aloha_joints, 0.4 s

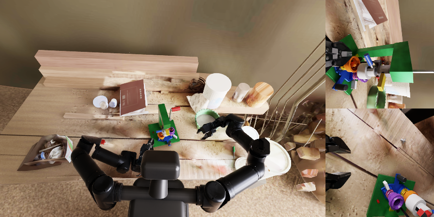R joints 101 -119 -78 -79 -17 -25 63, 449 -288 115, -9 45 -89, 85 50 17, 42. L joints 109 133 50 -128 55 -20 75, 376 65 144, 92 -30 -26, -33 -94 -9, 0. Camera -110 -7 1276, 56 0 -83, 4 -100 2
[1.908, 2.322, 0.880, -2.236, 0.961, -0.344, 1.302, 0.00, 1.766, -2.069, -1.358, -1.376, -0.303, -0.437, 1.098, 0.39]

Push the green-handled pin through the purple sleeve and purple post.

[2.014, 2.489, 1.014, -2.124, 0.978, -0.273, 1.367, 0.00, 1.739, -2.054, -1.317, -1.239, -0.154, -0.708, 1.096, 0.38]
